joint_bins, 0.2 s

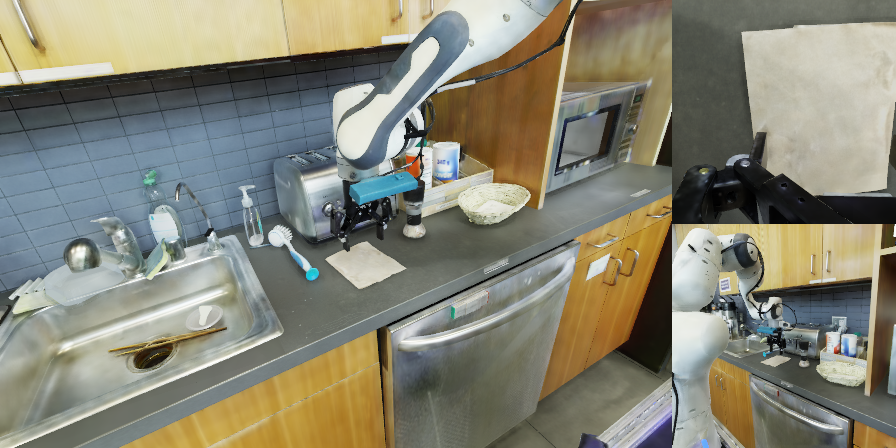R joints 27 29 -4 -105 4 134 22, 589 266 53, -1 2 -100, 2 100 2, 87. Camera -3 598 439, 82 -37 -43, -46 -88 -11

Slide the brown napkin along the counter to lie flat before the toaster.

129 120 128 125 127 122 129 255
